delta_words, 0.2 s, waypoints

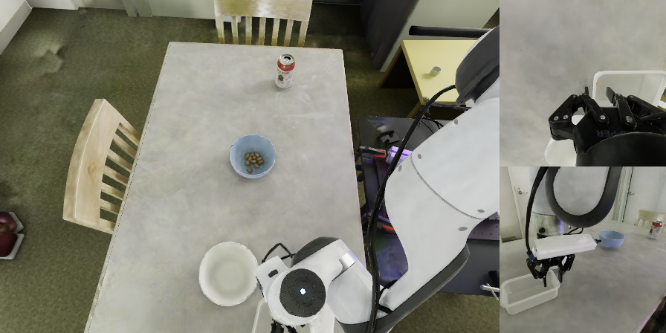R 71 816 9, -1 100 -5, -25 -5 -97, 47. Camera 852, 0 89 46, 100 0 0

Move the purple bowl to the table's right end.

R up 1 away 2 tipaway 0 close 1
